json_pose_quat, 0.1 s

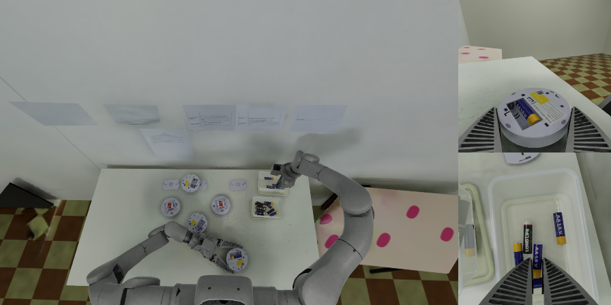R 540 -258 21, 3 17 -99, 98 -20 -1, 14. L 166 -31 25, -32 -88 -35, -94 34 -1, 107. Camera 38 -21 1296, 48 3 -87, 3 -100 -1
{"right": {"position": [0.540, -0.258, 0.021], "rotation": [0.056, -0.771, -0.631, -0.063], "gripper": 0.014}, "left": {"position": [0.166, -0.031, 0.025], "rotation": [0.467, 0.470, -0.672, 0.331], "gripper": 0.107}}

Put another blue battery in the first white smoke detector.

{"right": {"gripper": 0.010}, "left": {"rotation": [0.467, 0.470, -0.672, 0.330], "gripper": 0.103}}
